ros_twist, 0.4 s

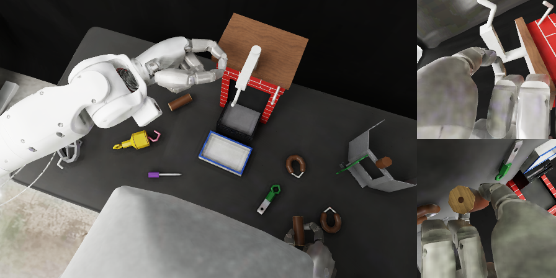R 282 -240 46, 56 31 -77, -51 86 -1, 26, tips -45 -81 195, -44 -114 195, -22 -78 96, -3 -81 91, 17 -87 82. L 481 42 414, 0 -100 -8, 94 2 -34, 0, tips -34 98 185, -35 103 186, -17 82 97, 2 84 90, 22 86 82. Camera 197 -12 875, 30 9 -95, 28 -96 0

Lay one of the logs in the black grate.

right_twist: {linear: {x: 0.045, y: 0.050, z: 0.067}, angular: {x: 0.98, y: 0.06, z: -0.07}}
right_gripper: {position: 0.000}
right_thumb: {thumb_x: 0.000, thumb_y: 0.000, thumb_z: 0.000}
right_index: {index_x: 0.000, index_y: 0.000, index_z: 0.000}
right_middle: {middle_x: 0.000, middle_y: 0.000, middle_z: 0.000}
right_ring: {ring_x: 0.000, ring_y: 0.000, ring_z: 0.000}
right_little: {little_x: 0.000, little_y: 0.000, little_z: 0.000}
left_twist: {linear: {x: 0.000, y: 0.000, z: 0.000}, angular: {x: 0.00, y: 0.00, z: 0.00}}
left_gripper: {position: 0.000}
left_thumb: {thumb_x: 0.000, thumb_y: 0.000, thumb_z: 0.000}
left_index: {index_x: 0.000, index_y: 0.000, index_z: 0.000}
left_middle: {middle_x: 0.000, middle_y: 0.000, middle_z: 0.000}
left_ring: {ring_x: 0.000, ring_y: 0.000, ring_z: 0.000}
left_little: {little_x: 0.000, little_y: 0.000, little_z: 0.000}
